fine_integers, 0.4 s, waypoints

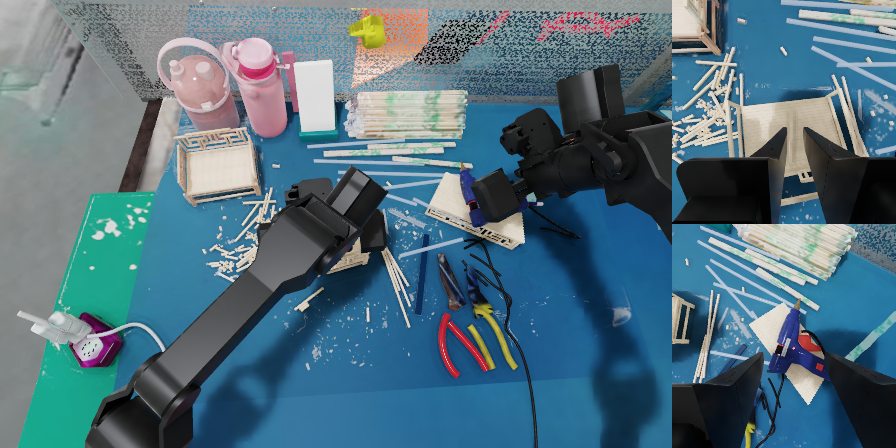R 474 -263 163, 37 18 -91, 42 -91 -1, 56. L 431 26 94, 43 -1 -90, 5 -100 4, 15. Camera 200 19 720, 37 -2 -93, -6 -100 0
47380,-26262,16315,-29085,-6362,-6199,5568,43086,2589,9374,30371,954,6853,1484

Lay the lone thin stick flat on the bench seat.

47376,-26263,16309,-29087,-6362,-6190,5574,39885,4424,14688,30333,934,6907,1470
